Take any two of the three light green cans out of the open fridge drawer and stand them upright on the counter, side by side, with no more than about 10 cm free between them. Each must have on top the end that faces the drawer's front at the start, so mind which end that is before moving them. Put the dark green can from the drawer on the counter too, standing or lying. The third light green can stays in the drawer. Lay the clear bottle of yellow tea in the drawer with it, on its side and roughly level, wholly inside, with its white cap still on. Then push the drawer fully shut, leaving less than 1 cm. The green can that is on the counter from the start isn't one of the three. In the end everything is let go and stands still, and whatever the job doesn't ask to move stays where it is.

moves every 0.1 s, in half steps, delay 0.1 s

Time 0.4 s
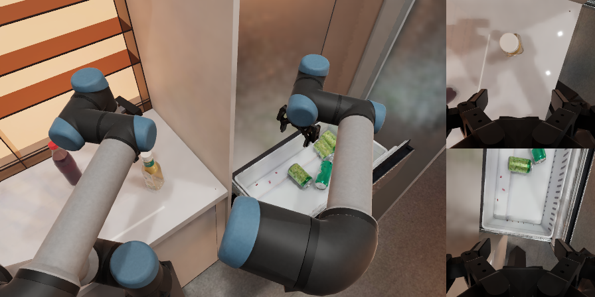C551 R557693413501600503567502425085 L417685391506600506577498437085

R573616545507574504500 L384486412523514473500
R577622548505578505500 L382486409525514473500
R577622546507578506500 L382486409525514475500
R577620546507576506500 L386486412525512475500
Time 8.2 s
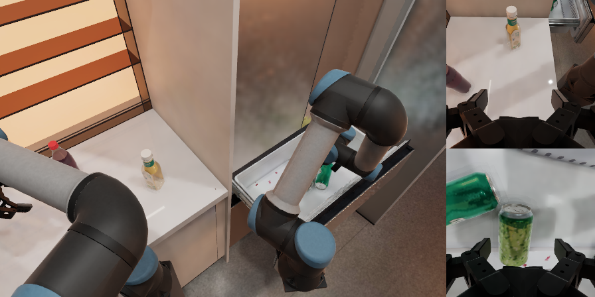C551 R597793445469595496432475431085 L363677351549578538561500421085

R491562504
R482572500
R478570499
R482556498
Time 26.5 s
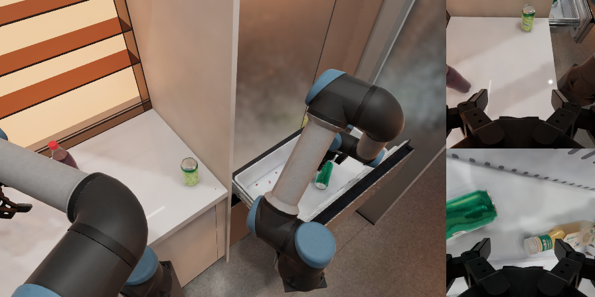C551 R601788443473594478429466438085 L363677351549578538561500421085

R552484538491582469500
R553486536493582471500
R553486534494582474500
R549488527497574479500
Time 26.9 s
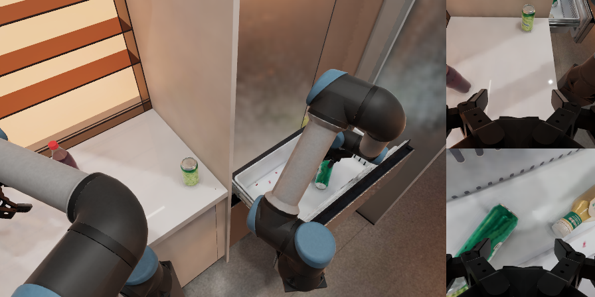C551 R610786449482597484404479484085 L363677351549578538561500421085

R546490522497568479500
R539494516498558483500
R536498511499552487500
R529500507500542492500
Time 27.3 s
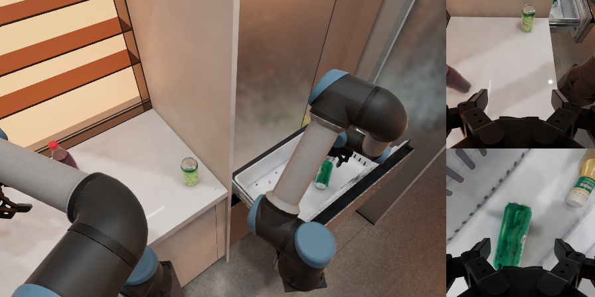C551 R618785453488599489403491525085 L363677351549578538561500421085

R526500504500536492500
R514500501501520496500
R508500500500508498500
hold
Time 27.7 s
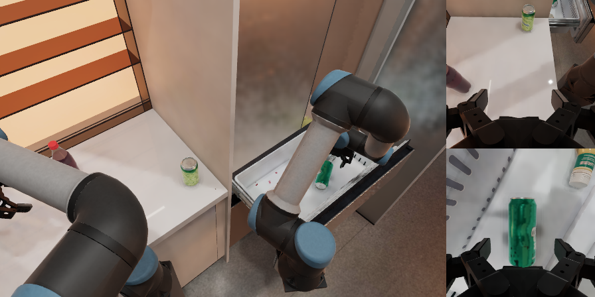C551 R622784454490599491410495542085 L363677351549578538561500421085

hold
hold
hold
R497524497
R493550496
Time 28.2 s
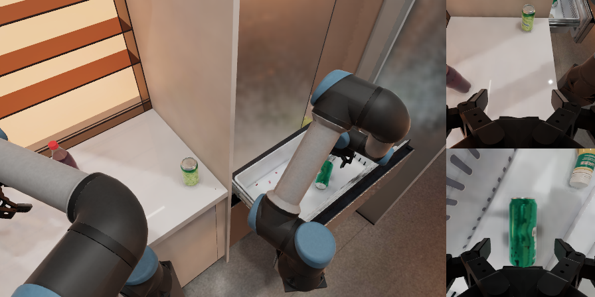C551 R622785454490599491409495542085 L363677351549578538561500421085

R489578493
R488588491
R488590491
R488586491
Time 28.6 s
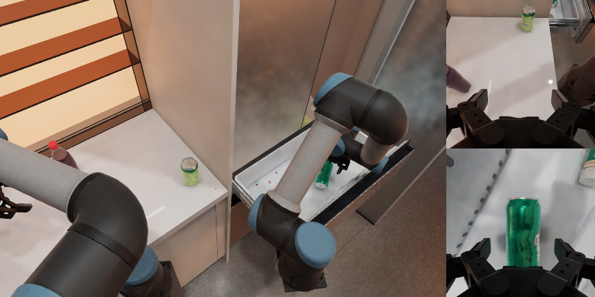C551 R621798452490599491410495542085 L363677351549578538561500421085

R489570493
R491558494
R494540499
R496532499
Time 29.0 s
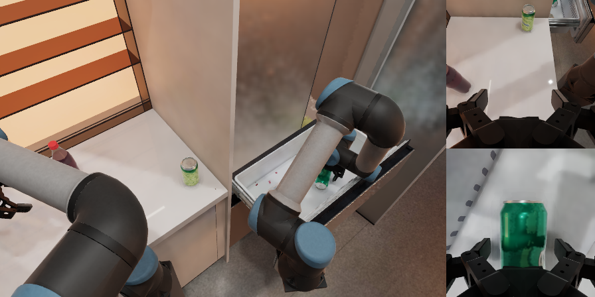C551 R619810451490599491410495542085 L363677351549578538561500421085

R498514501500502500460
R500504502500502500460
R501496502500502500461
R501496504500500500475
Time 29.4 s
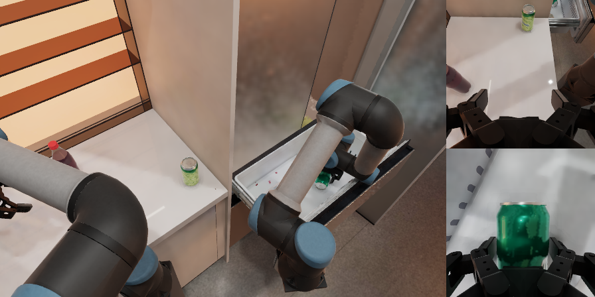C551 R619813451490599491410495543065 L363677351549578538561500421085

R501498502500500498484
R501498502502500499484
R501498502502500499484
hold
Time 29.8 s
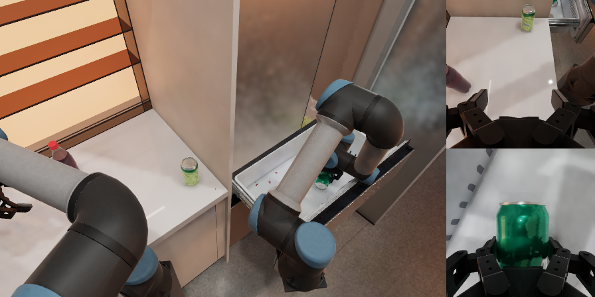C551 R619813451490599491410495543061 L363677351549578538561500421085

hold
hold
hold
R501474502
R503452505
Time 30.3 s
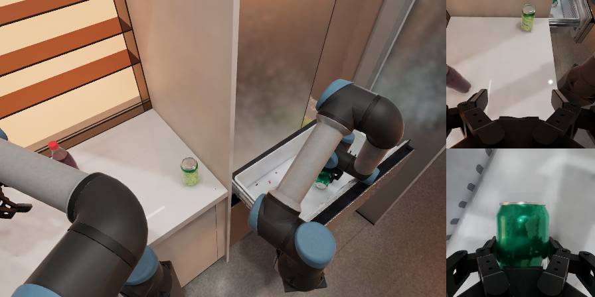C551 R619813451490599491410495543061 L363677351549578538561500421085

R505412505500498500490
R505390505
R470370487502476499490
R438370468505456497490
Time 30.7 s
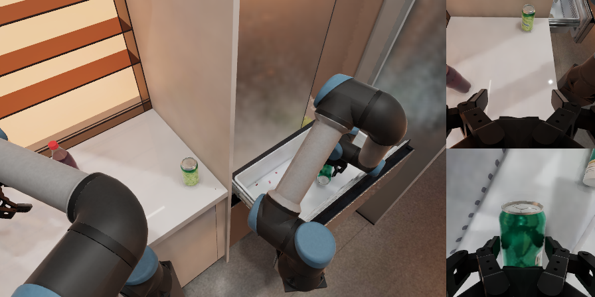C551 R620797452490599491409495542055 L363677351549578538561500421085

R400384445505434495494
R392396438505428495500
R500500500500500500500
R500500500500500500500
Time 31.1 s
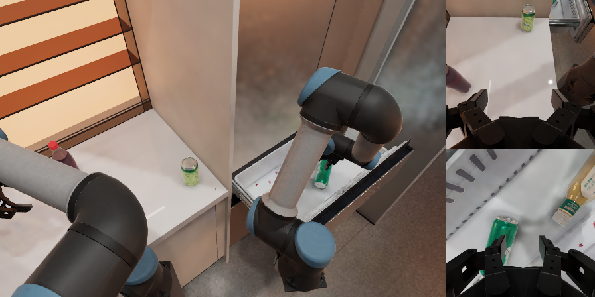C551 R605777444496600492400496508045 L363677351549578538561500421085

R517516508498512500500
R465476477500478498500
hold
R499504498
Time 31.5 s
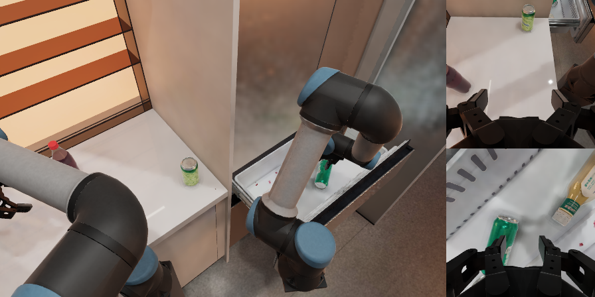C551 R606778444496600492401497510045 L363677351549578538561500421085

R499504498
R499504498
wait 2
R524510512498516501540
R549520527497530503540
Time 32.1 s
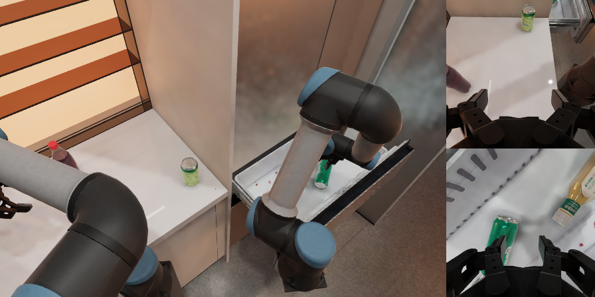C551 R606778444496600492401497511045 L363677351549578538561500421085

R569526540497540505539
R569526540497540505528
R559522535495536503516
R552520529495532503505
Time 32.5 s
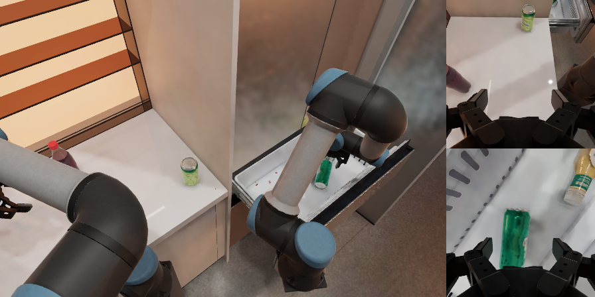C551 R617782451492599491406495533082 L363677351549578538561500421085

R529512515498518501500
R515506506500508500500
hold
hold
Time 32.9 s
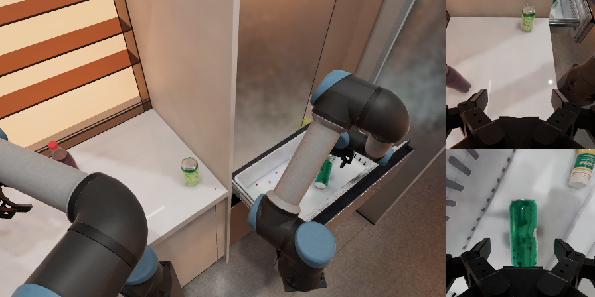C551 R622785454490599491410495543085 L363677351549578538561500421085

hold
hold
R496524501500498500500
R492550500
R488580497500496502500
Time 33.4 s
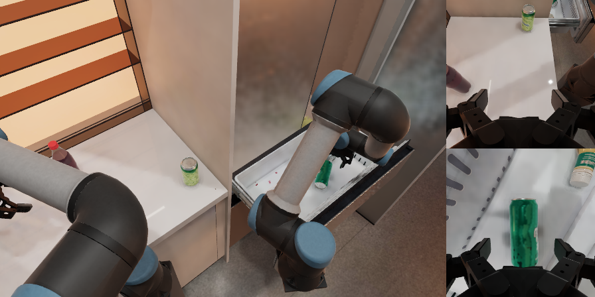C551 R622787454490599491410495542085 L363677351549578538561500421085

R487590495
R487594493
R489588493
R491572496
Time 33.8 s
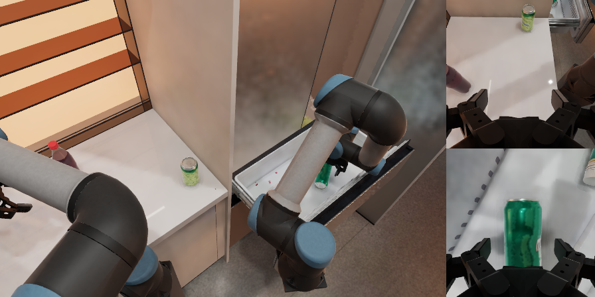C551 R620802453490599491409494541085 L363677351549578538561500421085

R493558496
R494540499
R496532499
R500516502500498498460
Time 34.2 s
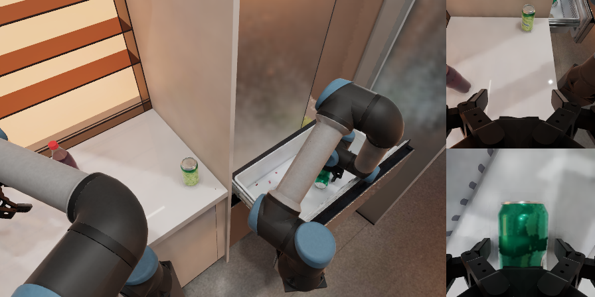C551 R619812451489599491409494541085 L363677351549578538561500421085

R500506502500498498460
R500498502500498500461
R500500502500500500475
R500500502500500500484
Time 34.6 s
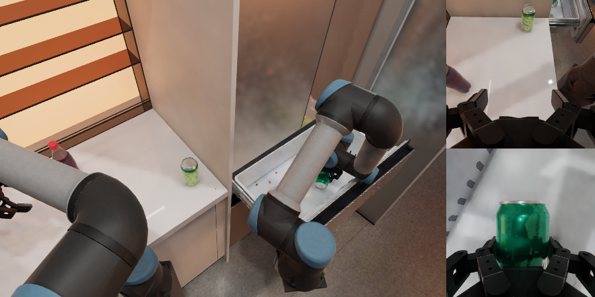C551 R619813451490599491409495541061 L363677351549578538561500421085

R500498502500500500484
R500498502500500500484
hold
hold
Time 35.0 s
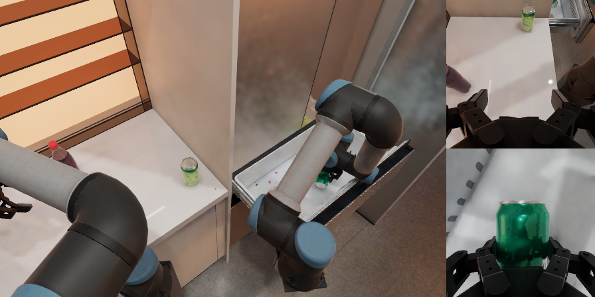C551 R619813451490599490409495541061 L363677351549578538561500421085

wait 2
R501476502
R503454505
R505412505
R505388505500496500490
